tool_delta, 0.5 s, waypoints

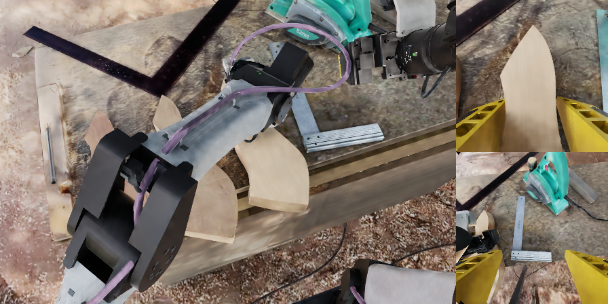R 246 397 390, -14 77 62, 97 0 23, 94. L 38 569 407, -17 82 55, 94 -3 33, 67. Camera 595, 1 87 48, 100 -1 0

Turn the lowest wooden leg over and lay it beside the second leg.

R500500500 L497496501502499502459
